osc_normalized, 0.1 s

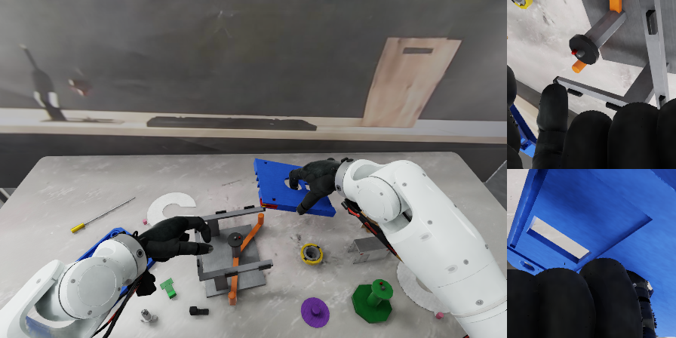R 515 -131 193, -16 51 -84, -99 -9 13, 58, tips -17 -112 192, 0 -185 201, 2 -129 114, 45 -151 89, 21 -128 75. L 393 87 192, 1 -91 -41, 89 20 -41, 25, tips -24 144 204, -22 168 192, -16 130 115, -2 131 104, 11 127 97. Camera 86 -10 711, 72 0 -70, 1 -100 1

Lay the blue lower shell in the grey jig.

[-0.075, 0.102, 0.140, 0.103, 0.019, 0.065, 0.08, 0.000, 0.000, 0.000, 0.000, 0.000, 0.000, 0.000, 0.000, 0.000, 0.000, 0.000, 0.000, 0.000, 0.000, 0.000, 0.000, 0.000, 0.000, 0.000, 0.000, 0.000, 0.49, 0.000, 0.000, 0.000, 0.000, 0.000, 0.000, 0.000, 0.000, 0.000, 0.000, 0.000, 0.000, 0.000, 0.000, 0.000]
